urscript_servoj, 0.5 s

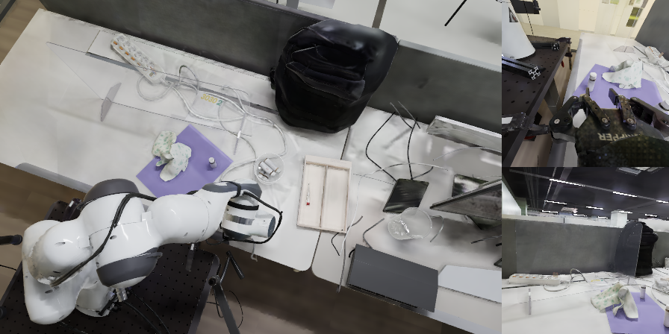R joints -55 39 0 -117 34 96 8, 321 -204 87, 4 90 -43, 100 0 10, 51. Camera 172 -488 1243, 29 10 -95, 32 -95 0
servoj([-0.9571, 0.6772, 0.0057, -2.0350, 0.5966, 1.6698, 0.1426])
rq_move(109)

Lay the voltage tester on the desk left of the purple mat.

servoj([-0.9449, 0.5821, 0.0264, -1.9137, 0.4214, 1.6485, -0.0605])
rq_move(176)
